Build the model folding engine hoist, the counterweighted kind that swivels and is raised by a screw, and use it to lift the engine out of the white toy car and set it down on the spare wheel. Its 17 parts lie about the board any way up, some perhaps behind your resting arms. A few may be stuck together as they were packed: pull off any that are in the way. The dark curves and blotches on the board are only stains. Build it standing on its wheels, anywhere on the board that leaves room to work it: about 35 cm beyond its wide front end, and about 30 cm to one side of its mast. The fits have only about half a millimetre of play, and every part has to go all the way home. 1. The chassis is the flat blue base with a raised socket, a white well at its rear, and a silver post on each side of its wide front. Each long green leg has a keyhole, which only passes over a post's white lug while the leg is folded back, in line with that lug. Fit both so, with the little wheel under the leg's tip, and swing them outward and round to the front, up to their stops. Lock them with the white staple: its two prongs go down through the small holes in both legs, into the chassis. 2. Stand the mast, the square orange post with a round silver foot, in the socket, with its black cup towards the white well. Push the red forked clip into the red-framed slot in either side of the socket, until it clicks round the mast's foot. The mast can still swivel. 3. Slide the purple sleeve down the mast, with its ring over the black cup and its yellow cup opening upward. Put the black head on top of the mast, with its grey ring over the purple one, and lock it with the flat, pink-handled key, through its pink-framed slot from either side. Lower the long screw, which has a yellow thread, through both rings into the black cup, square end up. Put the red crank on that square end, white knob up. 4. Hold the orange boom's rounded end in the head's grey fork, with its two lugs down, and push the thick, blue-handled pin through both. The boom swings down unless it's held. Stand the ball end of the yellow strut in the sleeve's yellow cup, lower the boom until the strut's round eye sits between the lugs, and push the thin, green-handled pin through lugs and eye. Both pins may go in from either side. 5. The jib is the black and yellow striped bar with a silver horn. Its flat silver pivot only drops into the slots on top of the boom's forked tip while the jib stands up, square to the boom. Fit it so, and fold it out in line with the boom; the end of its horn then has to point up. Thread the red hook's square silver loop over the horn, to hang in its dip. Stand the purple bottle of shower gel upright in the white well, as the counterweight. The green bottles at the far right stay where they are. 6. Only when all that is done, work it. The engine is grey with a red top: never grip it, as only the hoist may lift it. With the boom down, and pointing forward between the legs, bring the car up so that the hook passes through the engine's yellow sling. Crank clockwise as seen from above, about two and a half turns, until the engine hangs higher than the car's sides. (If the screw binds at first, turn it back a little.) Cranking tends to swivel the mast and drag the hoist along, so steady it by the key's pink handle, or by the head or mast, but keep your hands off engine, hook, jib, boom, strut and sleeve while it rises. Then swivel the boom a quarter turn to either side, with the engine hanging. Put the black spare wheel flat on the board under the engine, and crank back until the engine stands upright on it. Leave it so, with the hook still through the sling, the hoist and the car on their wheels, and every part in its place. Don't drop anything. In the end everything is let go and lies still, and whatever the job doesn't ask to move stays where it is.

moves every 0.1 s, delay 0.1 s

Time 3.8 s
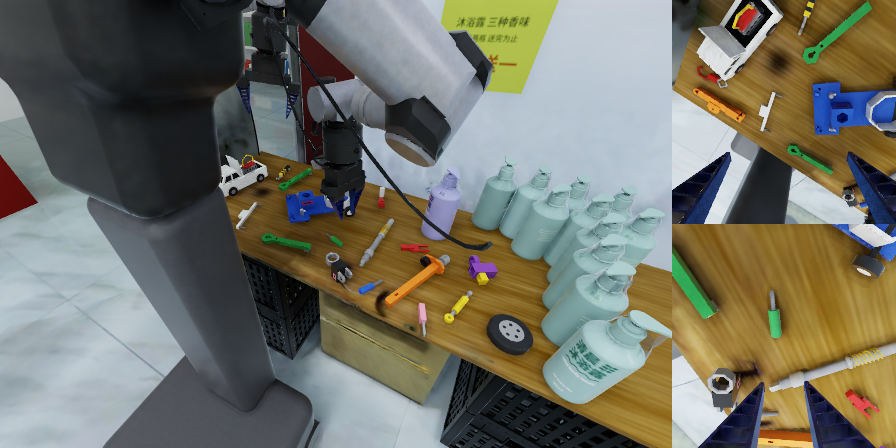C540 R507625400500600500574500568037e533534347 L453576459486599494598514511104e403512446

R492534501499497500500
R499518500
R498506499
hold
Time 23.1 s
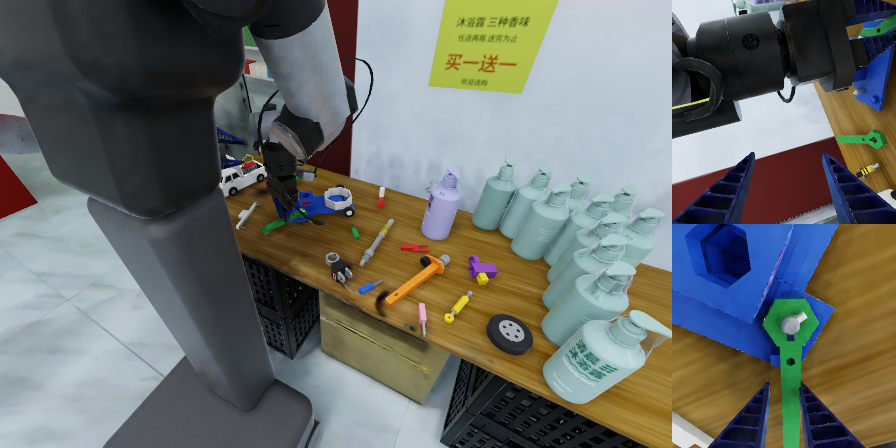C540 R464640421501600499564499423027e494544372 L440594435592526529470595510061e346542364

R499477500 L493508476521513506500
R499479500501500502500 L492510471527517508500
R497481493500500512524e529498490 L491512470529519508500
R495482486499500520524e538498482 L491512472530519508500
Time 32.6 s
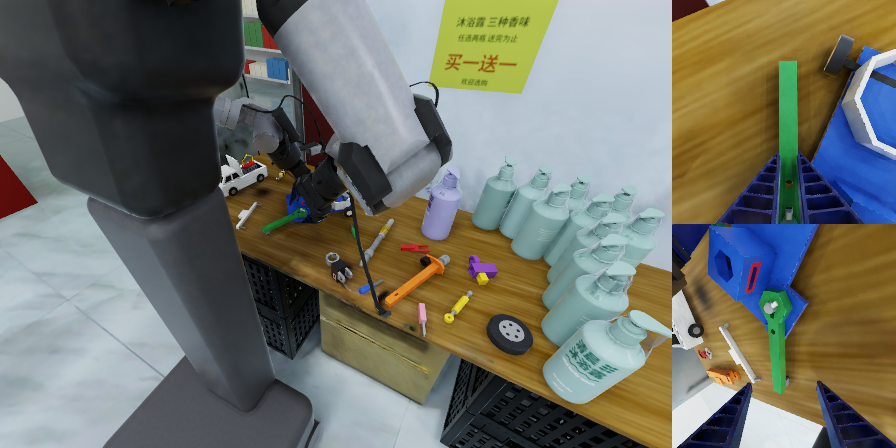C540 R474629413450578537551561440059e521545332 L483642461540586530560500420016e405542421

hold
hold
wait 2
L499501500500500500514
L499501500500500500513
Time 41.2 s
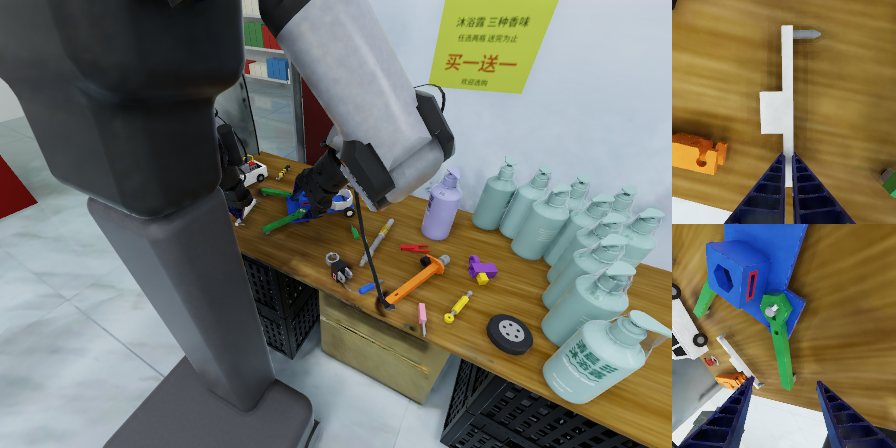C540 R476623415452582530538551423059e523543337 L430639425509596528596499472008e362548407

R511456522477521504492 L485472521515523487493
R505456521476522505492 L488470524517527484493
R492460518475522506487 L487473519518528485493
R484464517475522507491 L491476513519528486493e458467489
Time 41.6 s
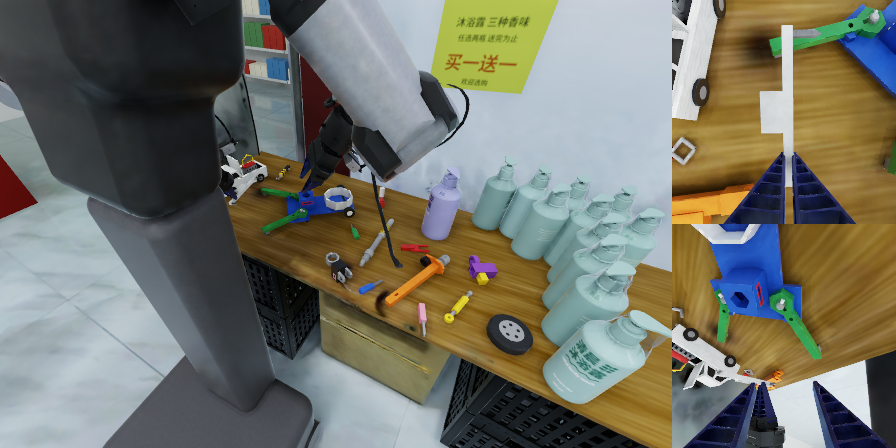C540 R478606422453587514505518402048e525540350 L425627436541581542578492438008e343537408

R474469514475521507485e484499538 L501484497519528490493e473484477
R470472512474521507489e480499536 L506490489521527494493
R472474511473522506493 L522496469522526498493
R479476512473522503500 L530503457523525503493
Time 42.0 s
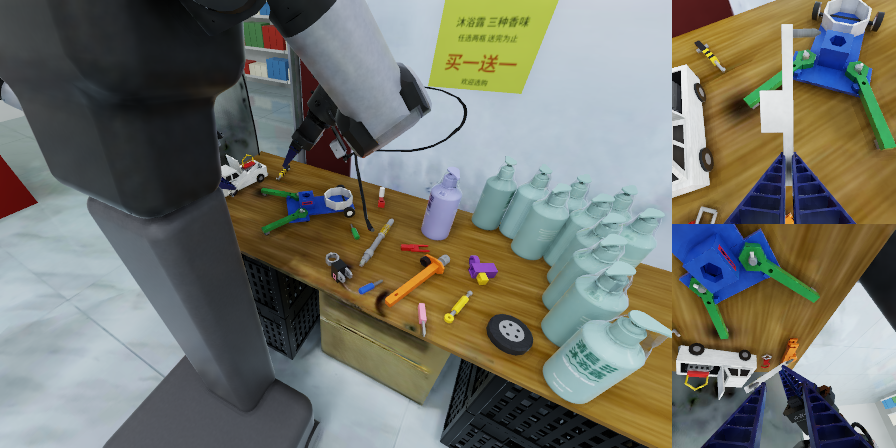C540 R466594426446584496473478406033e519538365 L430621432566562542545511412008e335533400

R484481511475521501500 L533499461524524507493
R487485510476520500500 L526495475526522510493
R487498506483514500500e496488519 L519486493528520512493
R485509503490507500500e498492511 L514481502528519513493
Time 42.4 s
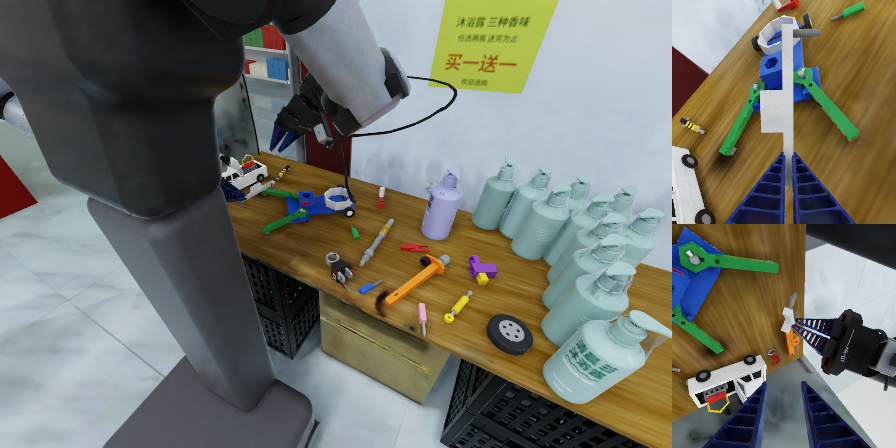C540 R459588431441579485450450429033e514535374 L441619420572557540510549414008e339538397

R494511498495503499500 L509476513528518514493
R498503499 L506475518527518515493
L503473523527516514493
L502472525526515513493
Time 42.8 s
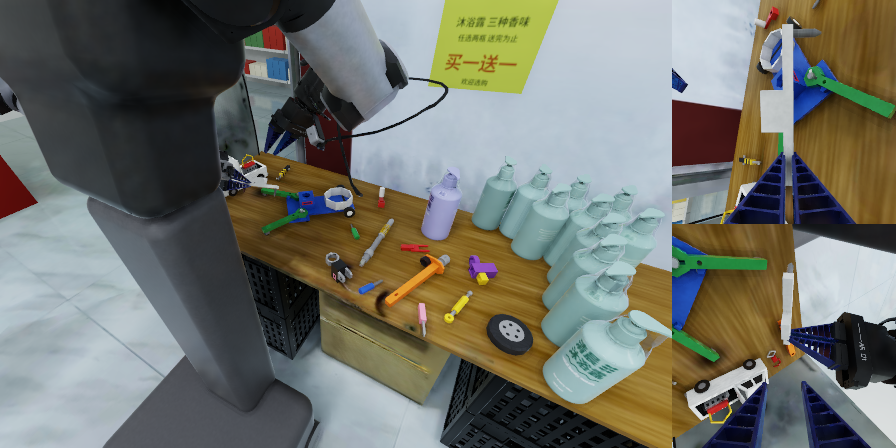C540 R457591430442579483448447433033e514533376 L444609427570555545475578443008e340536405

Re507493502 L500478521520511511493
Re508492502 L500483517514508507493
R502501500 L500492508506504503493
L500497503
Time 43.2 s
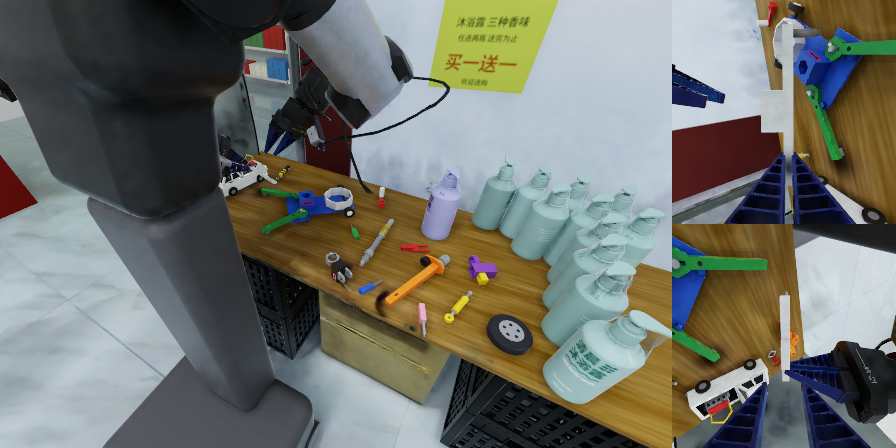C540 R457591430442580483448447433033e515532377 L443603434570554548460584464008e340533411

hold
hold
hold
hold
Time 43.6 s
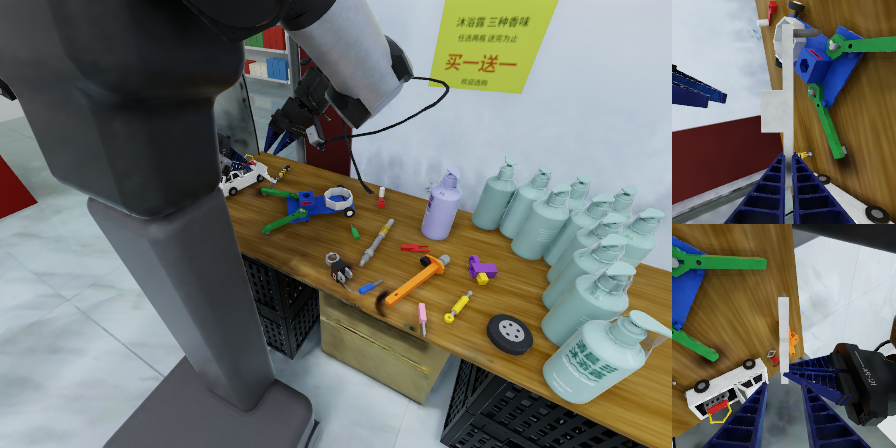C540 R457591430442579483448447433033e516532377 L443603434570554548460584464008e340532412

hold
hold
R496507498
R491513497499501499500
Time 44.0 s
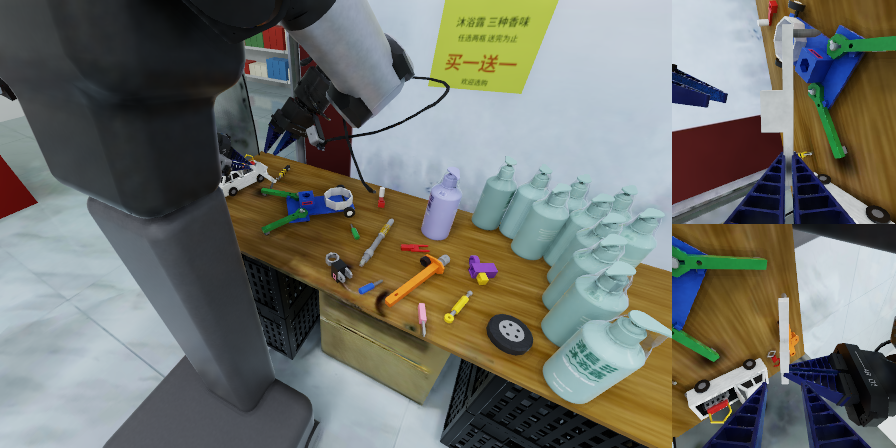C540 R457591430442579483448447433033e515533377 L443603434570554548460584464008e340532412

R486519494
R484522494
R487519494
R490513495
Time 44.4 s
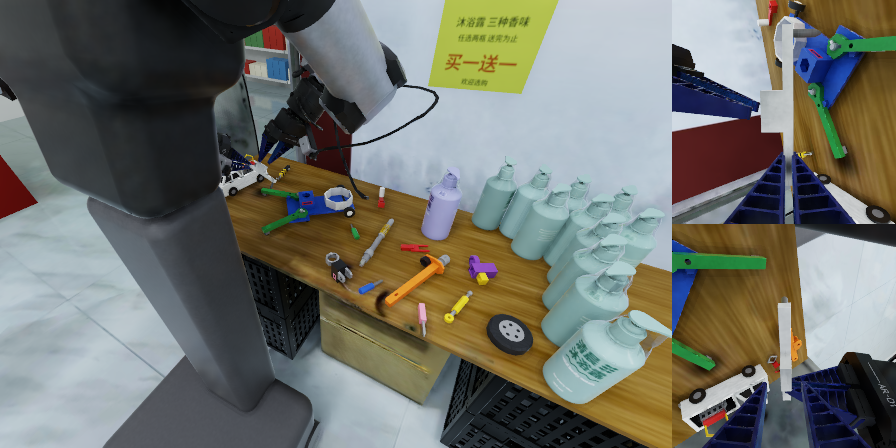C540 R451599428442580483447447434033e512535376 L443603434570554548460584464008e340532412

R495507498499500501467
R498504498499500501467
R500501499499500500482
R500500500500500500491
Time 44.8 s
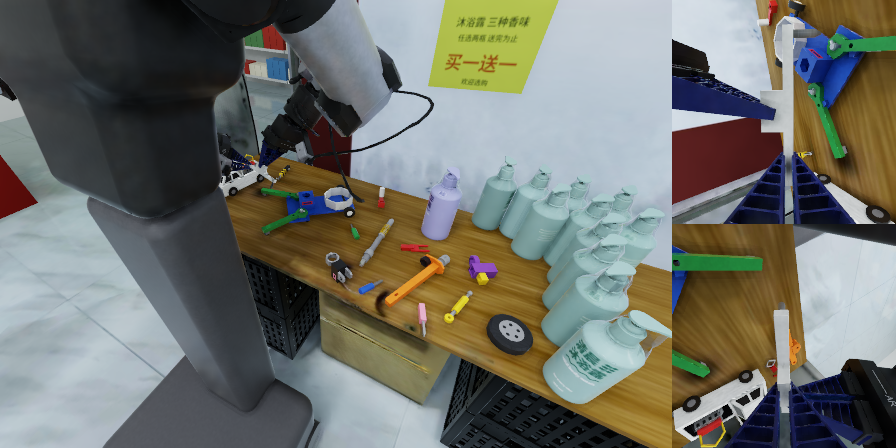C540 R450601428442579482447446434010e511536376 L443603434570554548460584464008e340532412

R500501500500500500491
R500501500500500500491
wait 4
L500500500501500500514
L500500500501500500514
L500500500500500500511
hold
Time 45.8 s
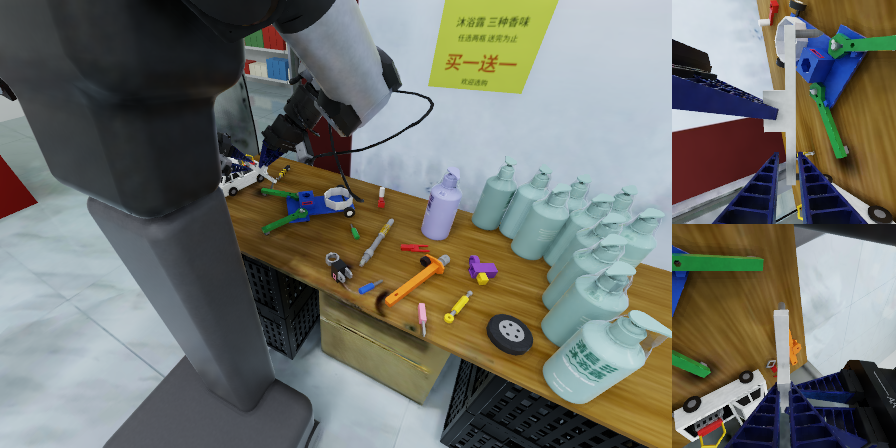C540 R450601428442579482447447434010e511536376 L444602434570553548460584464020e340532412

hold
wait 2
L491493494
L481486488
L478485485
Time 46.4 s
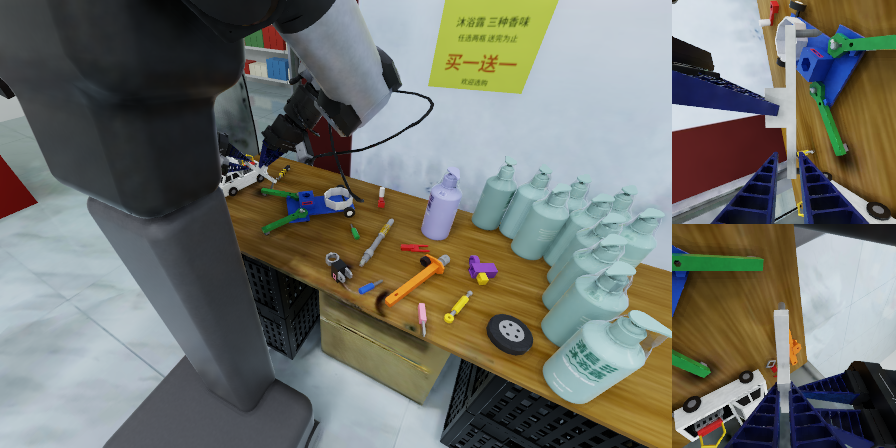C540 R450601428442579482447447434010e511536376 L440600432570553548460585465020e337531410

L481487486
R504506503502505496491 L476503484507496502539
R509512506503510492491 L470518481514492503539
R516521508505516486491e514506480 L473530480512491504525
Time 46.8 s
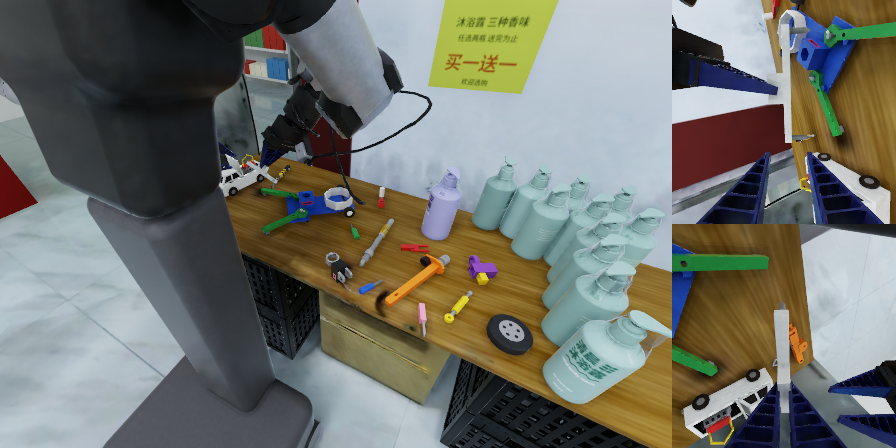C540 R452603429445583488439451437010e512537373 L431599426566548557461588472053e334530403

R520526512508521482491e512508478 L480531487512493504506
R521529511509522480491 L491518495507496502500
R520529512509523480491 L495509497
R518529511508522481491
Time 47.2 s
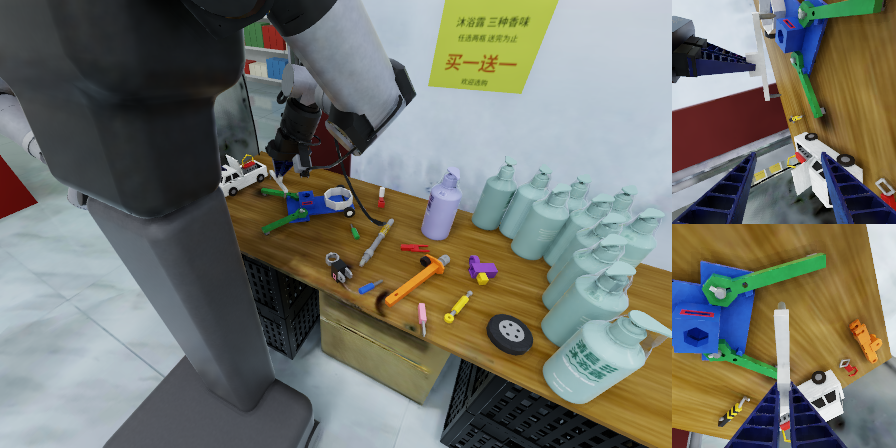C540 R463616436473595514410481461010e514541366 L426607422561544566459589478059e337537393

R515528510507520483491
R508525505505513489491
R504524501502506495491
R503516499500503498491
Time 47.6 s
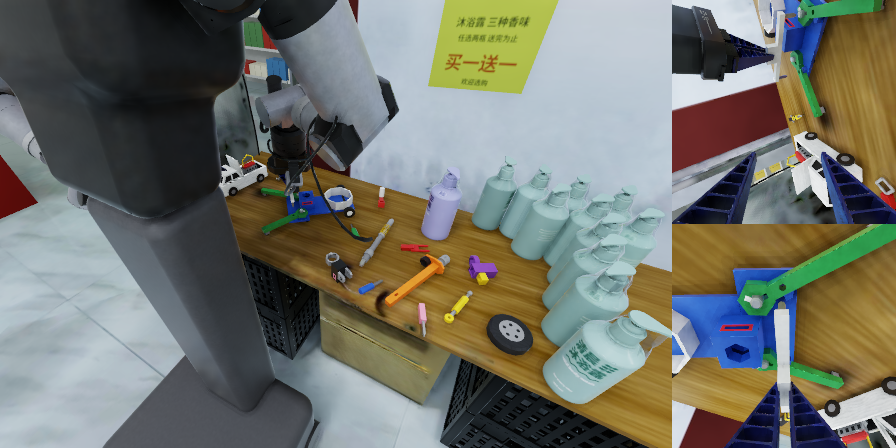C540 R467626440494596526402499479010e508545363 L426607422561544566459589478059e337537393

R501508498
R500504499
R500504499
R500503499
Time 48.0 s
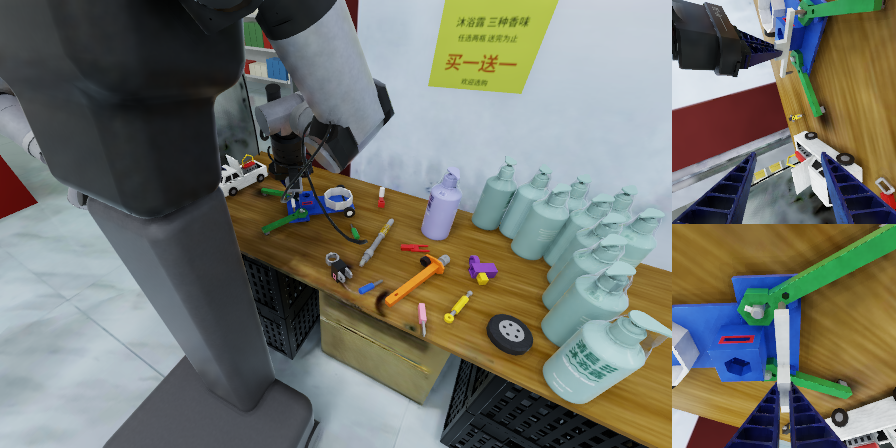C540 R467628440495597526402500480010e507546363 L426607423561544566459589478059e337537393

R499502499
hold
Re503498503
Re503498503
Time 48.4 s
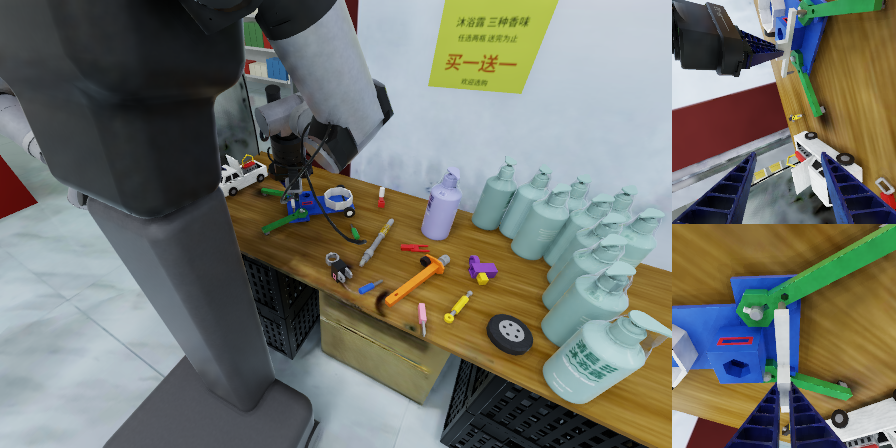C540 R466628439494597525402499480010e507546363 L426607423561544566459589478059e337537393

R503500501
hold
hold
hold
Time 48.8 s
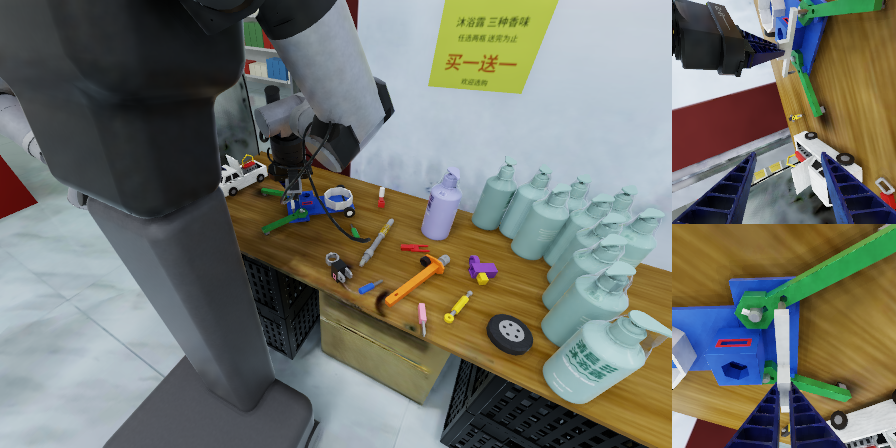C540 R467628439495597525402500480010e507545363 L426607423561544566459589478059e337537393

hold
R498501499
R497502498499500500491
R497502499
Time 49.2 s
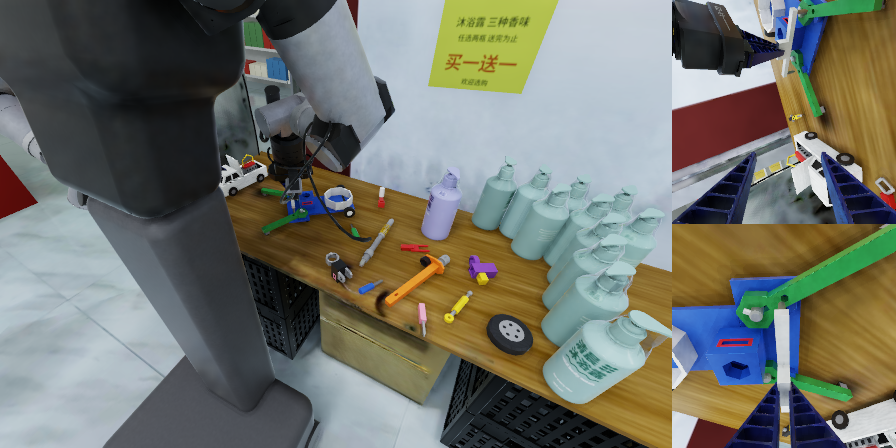C540 R467629439495597525402500480010e507545364 L426607423561544566459589478059e337537393

R498502500
R498502499
R498502499e503496505
R498502500e504496506
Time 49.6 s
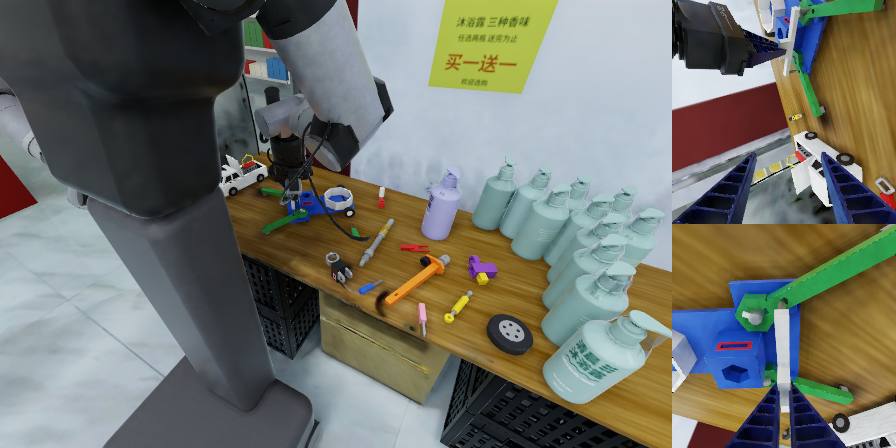C540 R466630439494597524402499481010e507545364 L426607423561544566459589478059e337537393

R501502501
hold
R500502499
R499502500
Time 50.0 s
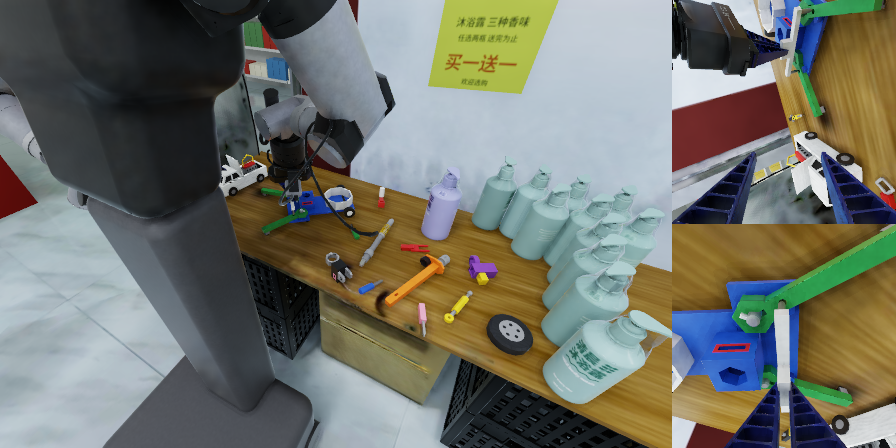C540 R467630439495597525402500480010e508544365 L426607423561544566459589478059e337537393

R499502500
R499504499
R499506499
R499507499e500497505
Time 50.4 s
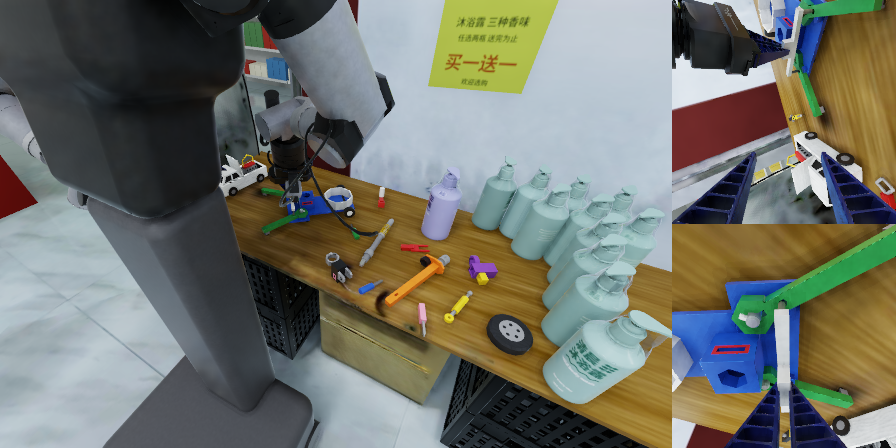C540 R467631440495597525402500480010e507544366 L426607423561544566459589478059e337537393

R499508499e500497506
R500507499
R500507499
R500507499
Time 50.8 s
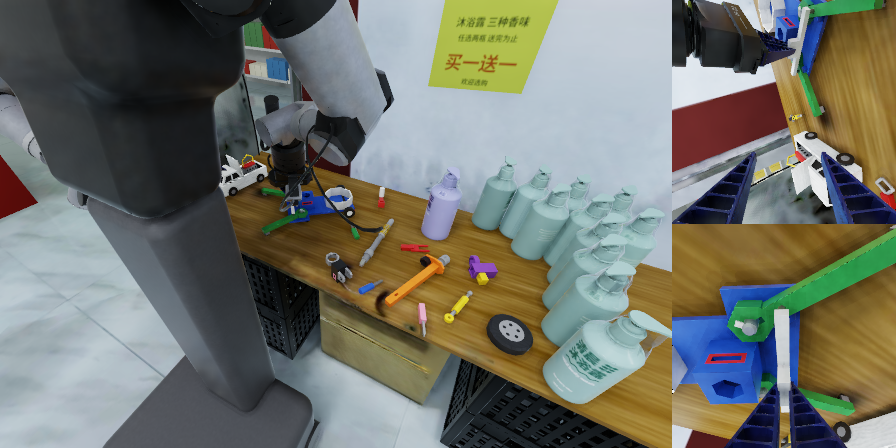C540 R466634439494597525402499480010e507544366 L426607423561544566459589478059e337537393

R500507499
R500507499
R500505499
R500502499
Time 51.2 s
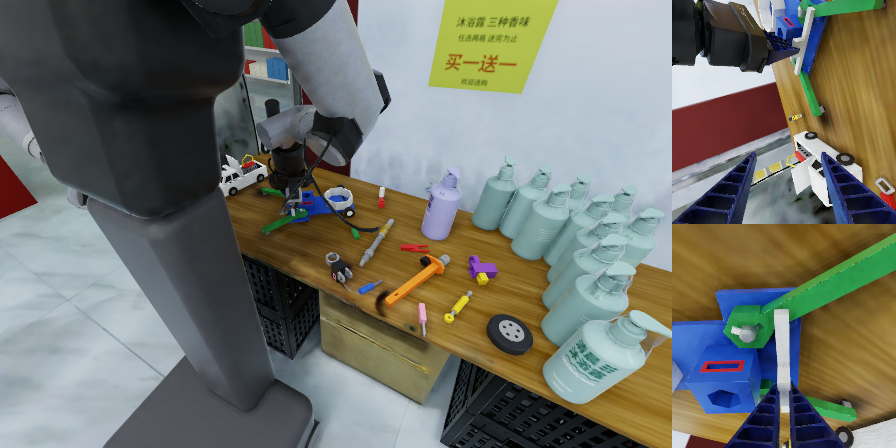C540 R466636440494597525402500480010e506544367 L426607423561544566459589478059e337537393

R500500500
hold
R500500499
hold
R500500499500500500514
R500500499500500500510
R500500499500500500507
hold
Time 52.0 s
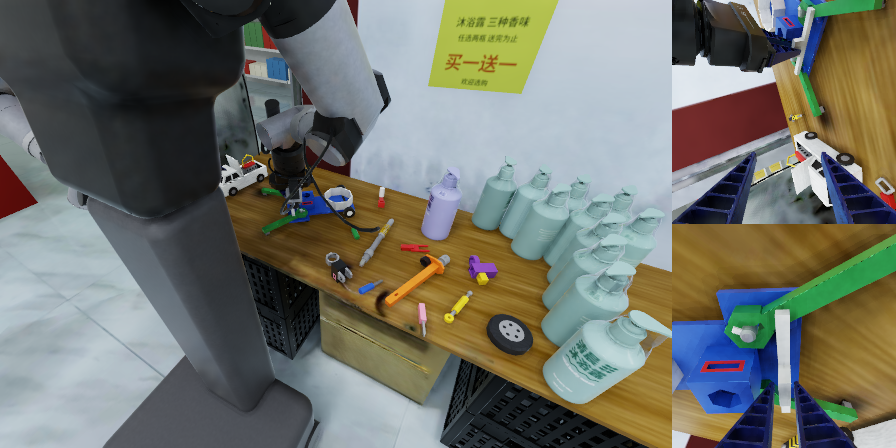C540 R466636440495597525402500480019e507544366 L426607423561544566459589478059e337537393

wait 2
R500489497
R501477495
R502474493500498499500
R504476491500497499500
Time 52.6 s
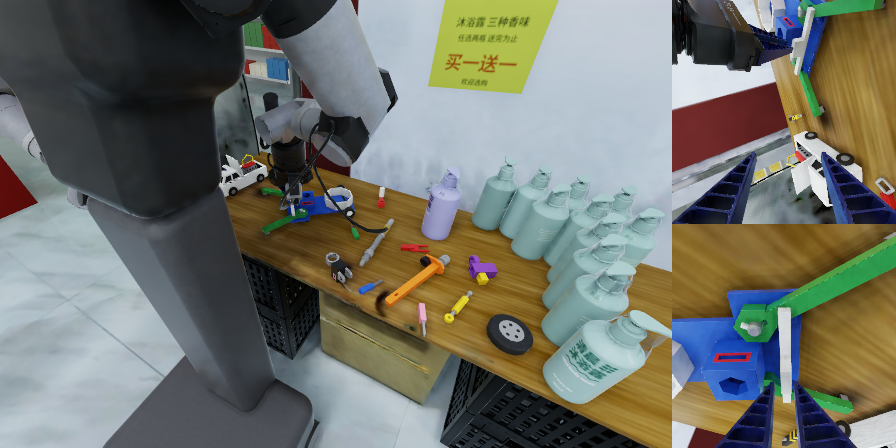C540 R468629437496597524402501479019e511543365 L426607423561544566459589478059e337537393

R520482477497487492500
R534487466495478486500
R544496459493473482500e527489485
R545501456493471480500e523491482
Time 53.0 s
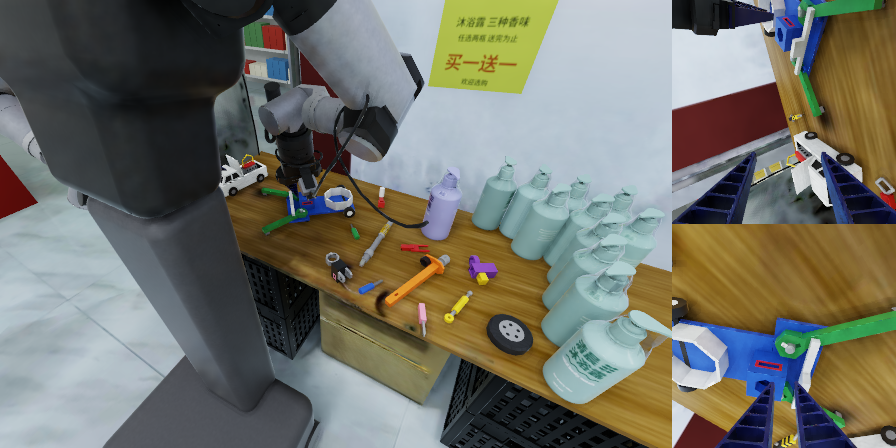C540 R484625422511598517416518448019e522538360 L426607423561544566459589478059e337537393

R547505453492471480508
R547506453492470480508
R549504455492470480509
R547504454492470480505e518491475
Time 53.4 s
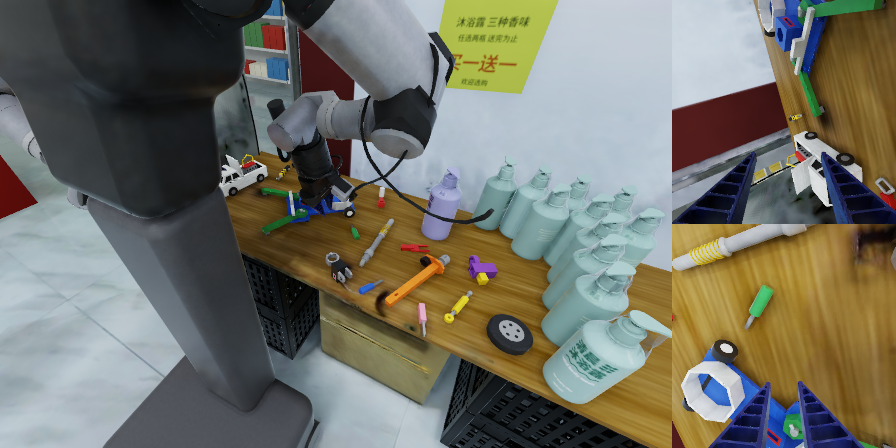C540 R502627405530594515449530420028e531534354 L426607423561544566459589478059e337537393

R548505455492470479508e515493471
R546507451491471480506
R547506452491471480506
R547506451491470480500
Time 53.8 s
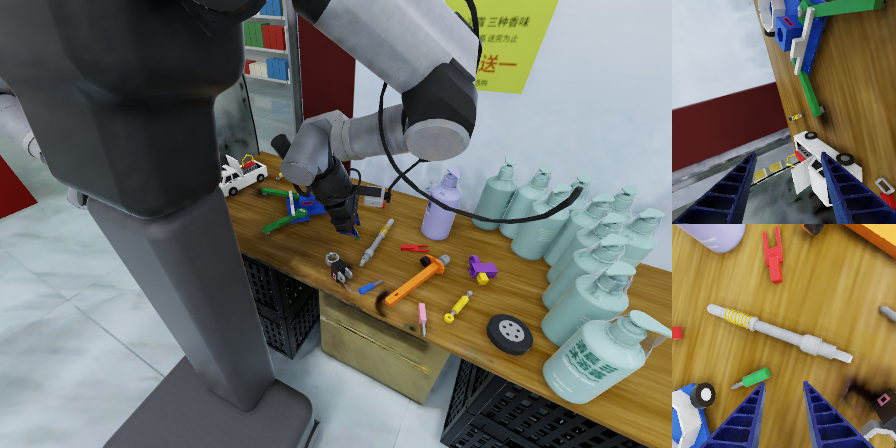C540 R524628388550583524498529404037e537529343 L426607423561544566459589478059e337537393

R546507451490470480500e509491466
R547507450490471480500e506492461
R549510454491474481500
R550512458491474481500
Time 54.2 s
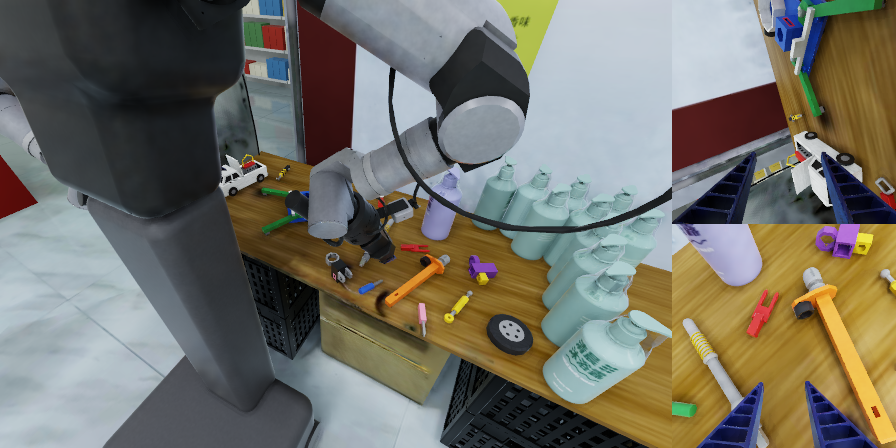C540 R543630371559571539545512411039e541526331 L426607423561544566459589478059e337537393

R539513475494482487500e497500476
R530515487496491493500e494504480
R516509499499497497500
R507502500
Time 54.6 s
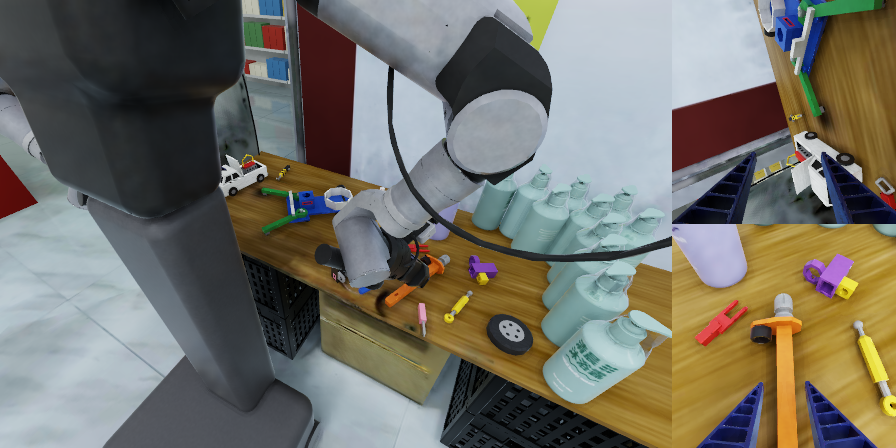C540 R556635364560565546561500421039e540525325 L426607423561544566459589478059e337537393

R498501501
hold
hold
R503507505501500501500
R508513509
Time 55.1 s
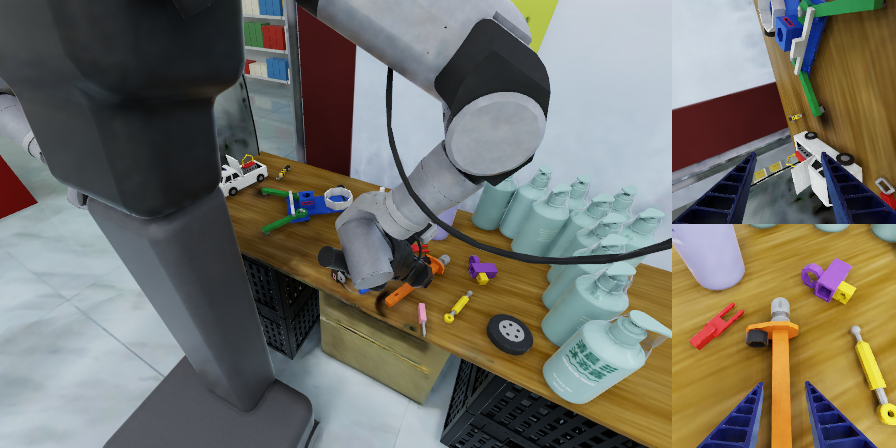C540 R555636365560566546561501421039e539526325 L426607423561544566459589478059e337537393

R514515512
R517516515
R515513512e493510503
R513509509e494507500
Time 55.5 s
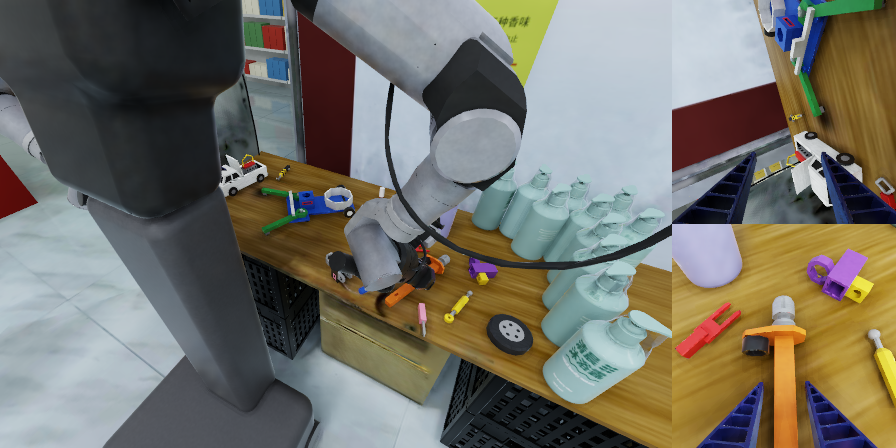C540 R561642370559566547561501421039e538529327 L426607423561544566459589478059e337537393

R507505502500501500461
R503502501500501500461
R500501500500500500476
R500500500500500500483
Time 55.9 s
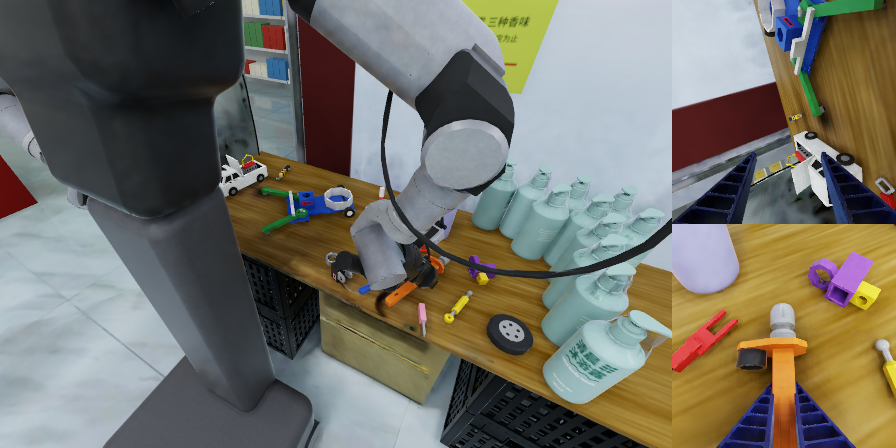C540 R562643371560565546561501421018e537530327 L426607423561544566459589478059e337537393

R500501500500500500483
R500501500500500500483
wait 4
R499491500
R498482501500501501490
R488477512504507508490
R475478525507513515490
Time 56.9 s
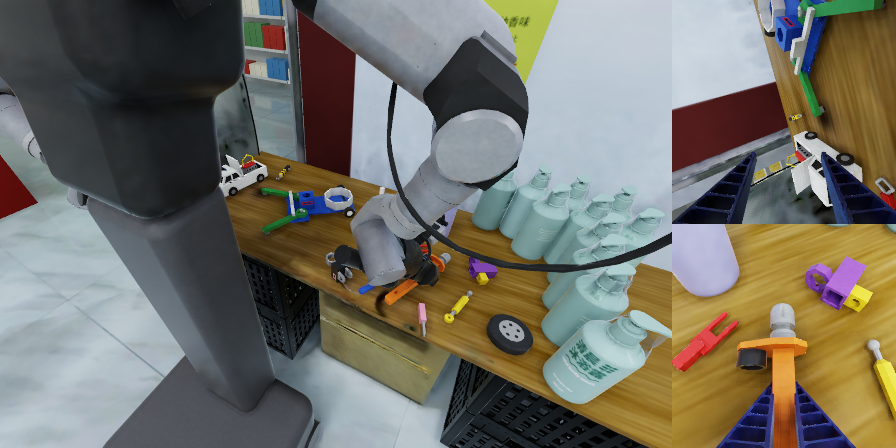C540 R560639371559568544557504418018e540526327 L426607423561544566459589478059e337537393

R462479537510518522490
R457479542511520525490
R455479546512521526490
R455480546512522526490e502497502
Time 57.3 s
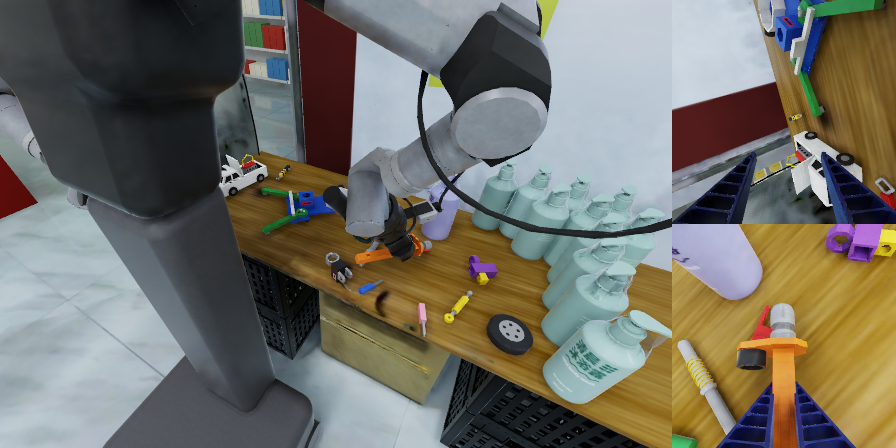C540 R543631385545581538524530408018e543521329 L426607423561544566459589478059e337537393

R455480545511521526490e499501500
R455481543511522527490
R455481543512522527490
R455481543511522526490
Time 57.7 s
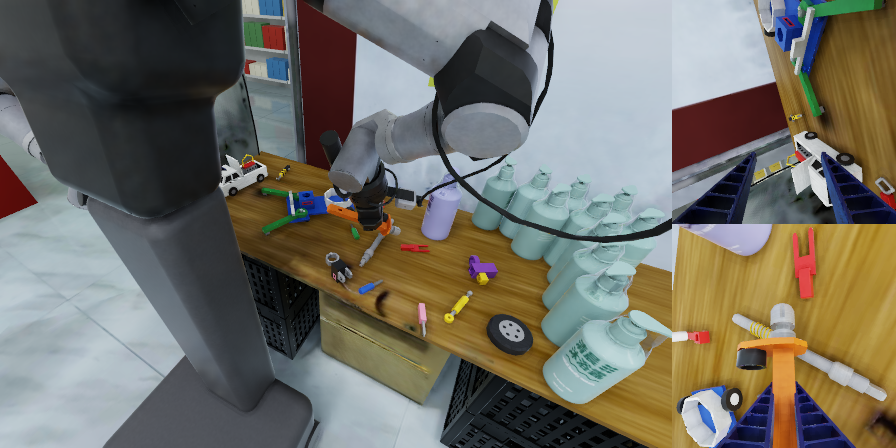C540 R525625402524589540478545413018e543522330 L426607423561544566459589478059e337537393

R455481543511521526490
R454481542511521526490e485522497
R455482541511522527490e480527494
R455482541511523527490
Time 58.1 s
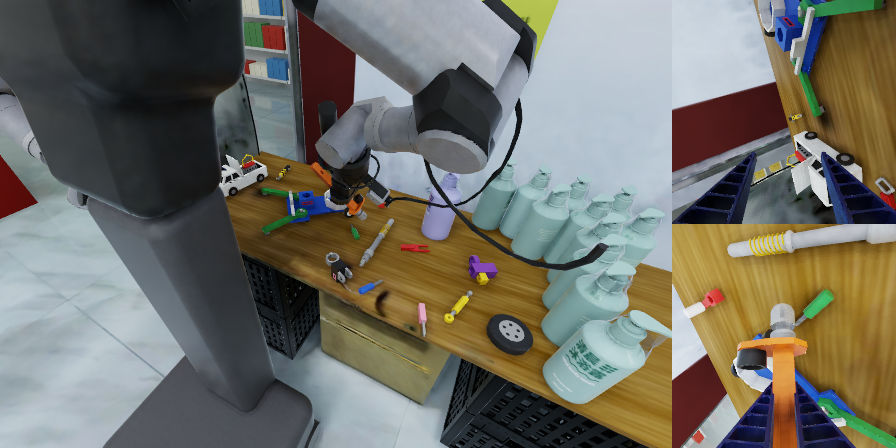C540 R505617419503587549435539434018e537529331 L426607423561544566459589478059e337537393

R458482540510522526490
R457482540511522526490
R460486539510522525490e454537495
R461491535509520525490e446536495
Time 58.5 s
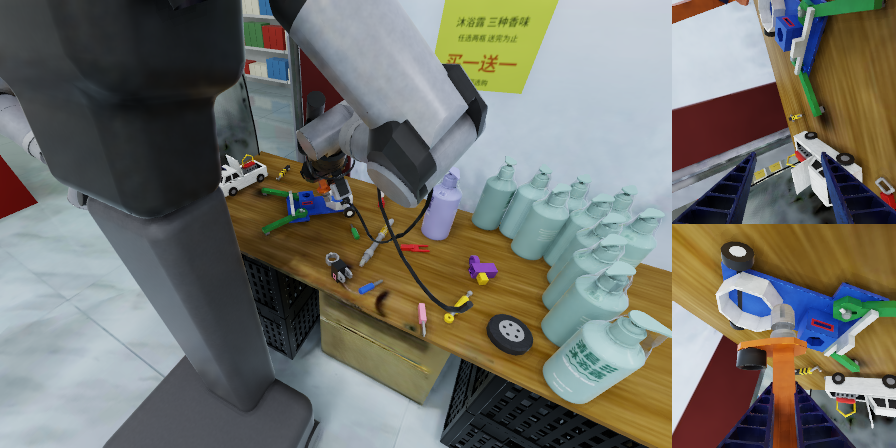C540 R484610437488576564406512468018e522543330 L426607423561544566459589478059e337537393

R475501525507515518490
R485510516504510511490
R495509507501505504490
R498502502
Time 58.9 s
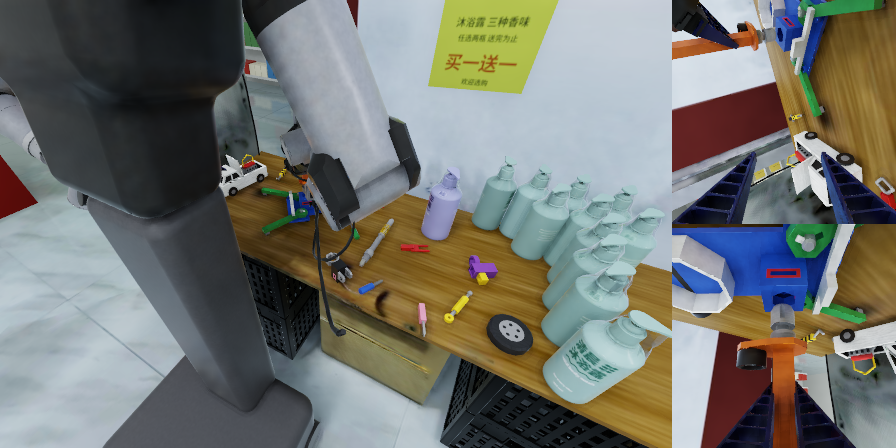C540 R477612443485571569402500480018e511550329 L426607423561544566459589478059e337537393

hold
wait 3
R501501501
R501502501499501501490
R501504501
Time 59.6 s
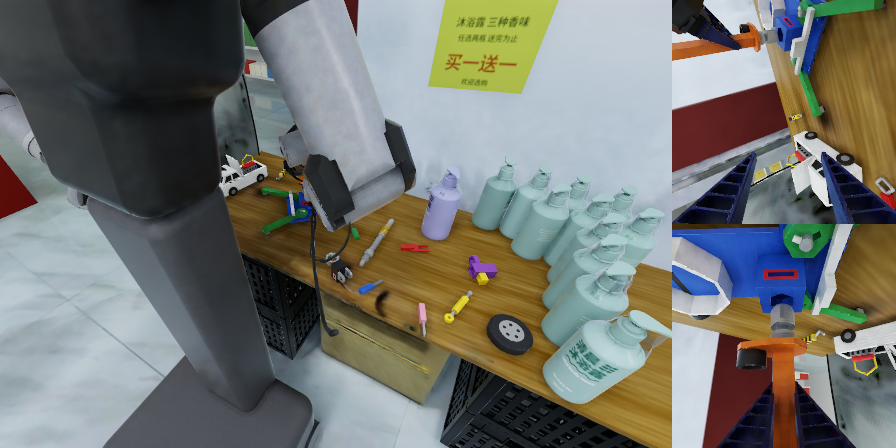C540 R478613443486571569402499481018e510550330 L426607423561544566459589478059e337537393

R501504501
R500505501
R499505501
R499506501
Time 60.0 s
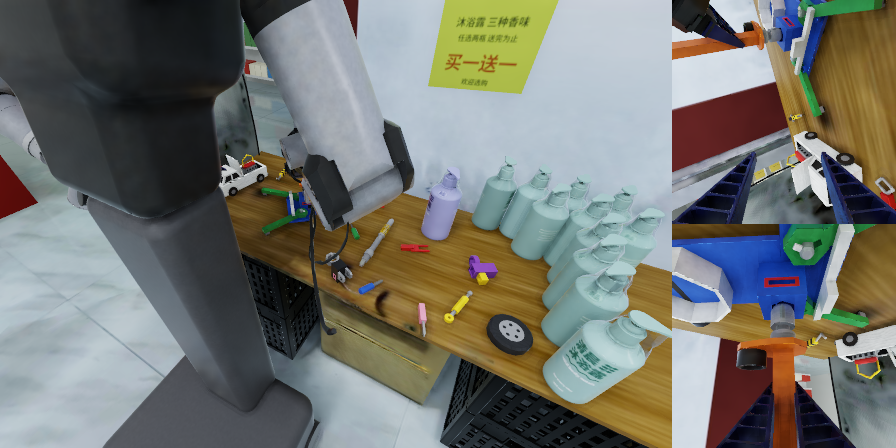C540 R478614443486571569402499481018e510551330 L426607423561544566459589478059e337537393

R500506501
R499507500
R499507500
R500507500
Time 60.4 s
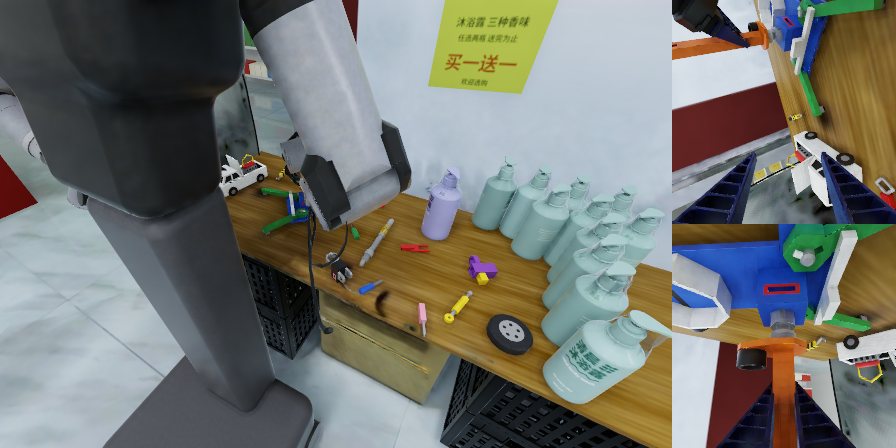C540 R478617443486571569402499481018e509551330 L426607423561544566459589478059e337537393

R500507500
R499507500
R499507500
R500500500
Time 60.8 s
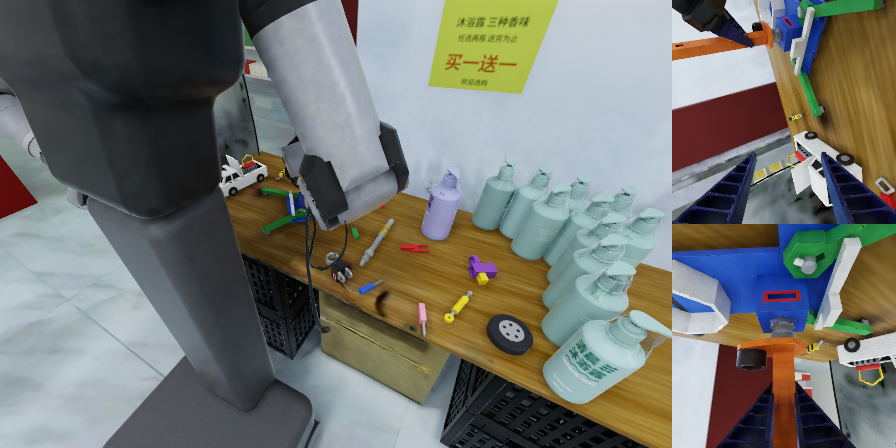C540 R478619444486571569402499481018e508551331 L426607423561544566459589478059e337537393

R500500500
hold
hold
hold
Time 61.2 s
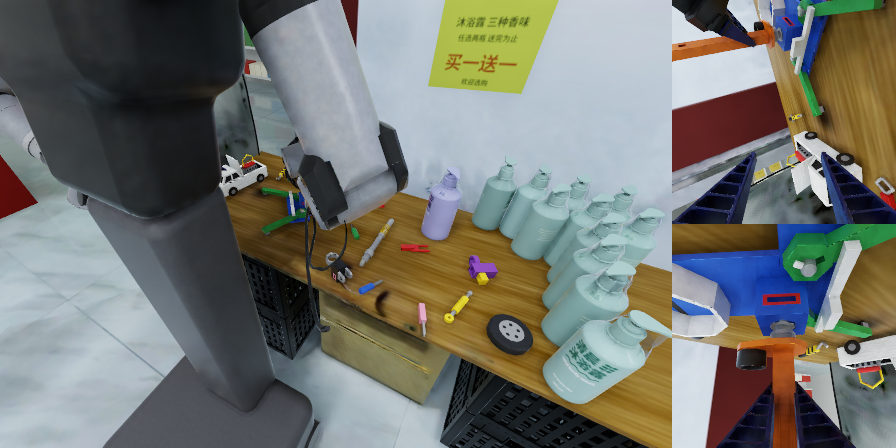C540 R478619443486571569402499481018e508551331 L426607423561544566459589478059e337537393

hold
R499499500
hold
R499502499
R499504500
R500506500501500500490
R500507500
R499507499
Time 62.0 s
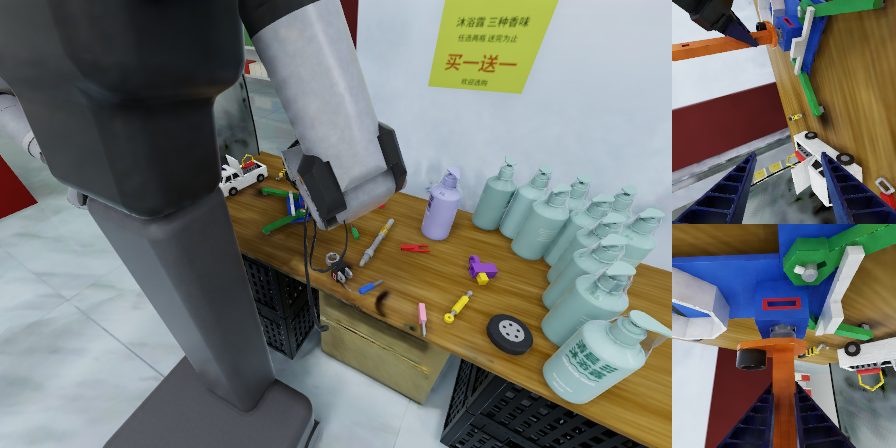C540 R478621444486571569402499481018e507551331 L426607423561544566459589478059e337537393

R499507499
R499507499501499500490
R500508499
R500507499
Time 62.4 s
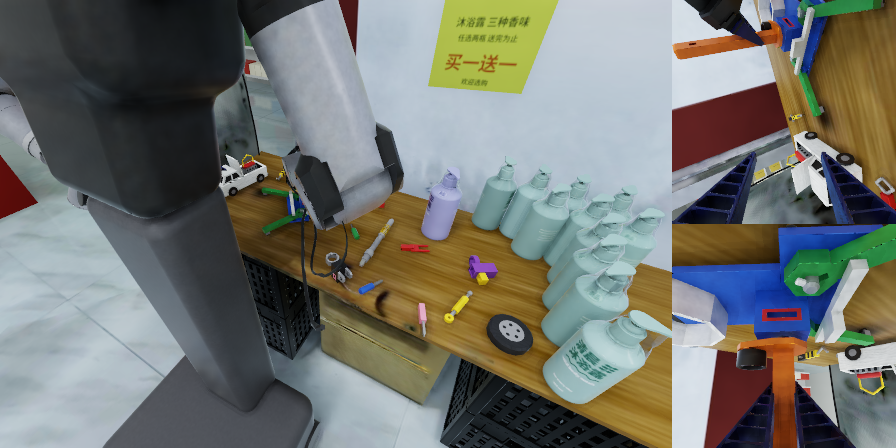C540 R478624444485570570402500480018e507552332 L426607423561544566459589478059e337537393

R500504500
R500503499
R500500500
hold
